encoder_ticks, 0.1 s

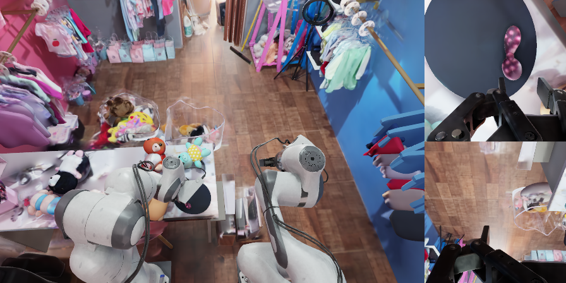R joints -4 -64 -8 -160 -4 126 -10, 345 -311 412, 48 0 -88, -1 100 0, 88. L joints -65 -1 44 -157 7 157 -76, 367 108 84, 2 2 -100, -74 67 0, 43. Camera -136 -31 1270, 57 -3 -82, -6 -100 0
2005,1323,1962,228,2006,3477,1938,88,1313,2033,2547,256,2124,3839,1178,43

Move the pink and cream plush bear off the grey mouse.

2005,1323,1962,228,2006,3477,1938,88,1398,1866,2540,233,2263,3717,1060,48
